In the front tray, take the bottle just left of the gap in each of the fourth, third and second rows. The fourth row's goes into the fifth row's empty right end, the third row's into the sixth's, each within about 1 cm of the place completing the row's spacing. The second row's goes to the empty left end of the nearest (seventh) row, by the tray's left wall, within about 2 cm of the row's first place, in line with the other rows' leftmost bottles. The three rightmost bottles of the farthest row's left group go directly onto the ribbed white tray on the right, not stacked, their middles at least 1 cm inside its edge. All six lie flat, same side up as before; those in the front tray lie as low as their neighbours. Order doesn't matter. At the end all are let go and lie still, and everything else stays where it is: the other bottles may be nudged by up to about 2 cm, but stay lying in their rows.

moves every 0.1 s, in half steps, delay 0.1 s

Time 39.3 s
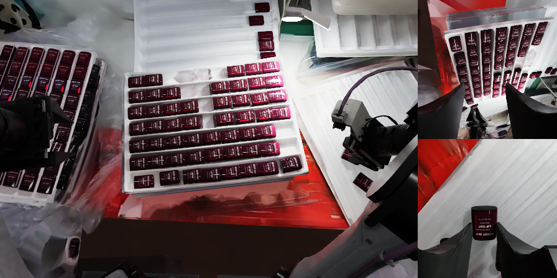C567 R573685316458587527548496587028 L437625304495596526490473596049

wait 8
R502498502500500498517
R502498502500500498517
R502498502500500498511
hold
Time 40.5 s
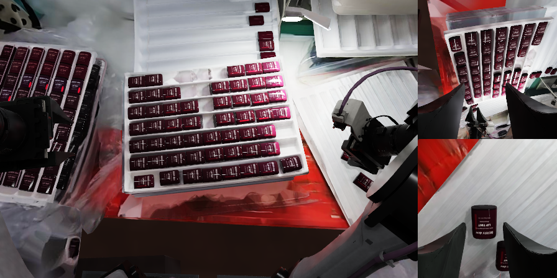C567 R573684316458587527549496587044 L437625304495596526490473596049

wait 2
R504482504504498496500
R507464508508498493500
R509442513511498487500
R509428513515498485500
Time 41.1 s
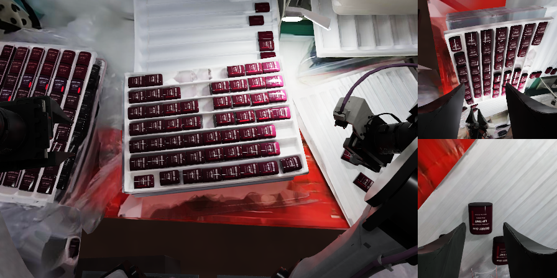C567 R574681317461587530549492587044 L437625304495596526490473596049

R481430515511494485500
R451438513503490486500
R399454513493482486500
R360468509485478485500
